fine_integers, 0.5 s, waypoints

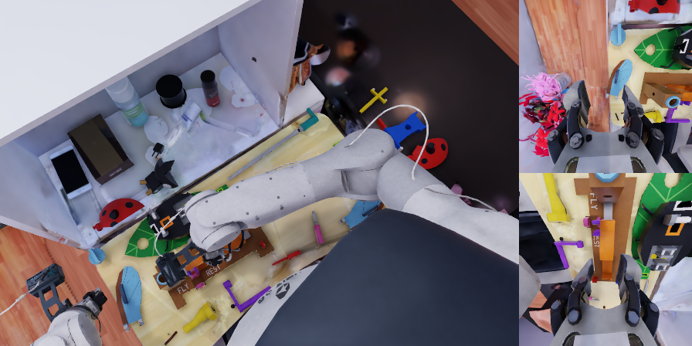R 308 75 106, -2 22 -97, 100 -4 -3, 41. L 365 351 142, 42 0 -91, 0 -100 0, 59. Camera 131 39 1150, 25 -17 -95, -57 -82 0
30780,7543,10576,-21394,-20448,-2109,4127,36518,35147,14187,30667,34,6792,5935

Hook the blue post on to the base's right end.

31190,7566,12381,-21098,-21304,2848,4196,36514,35152,14163,30665,31,6795,6038
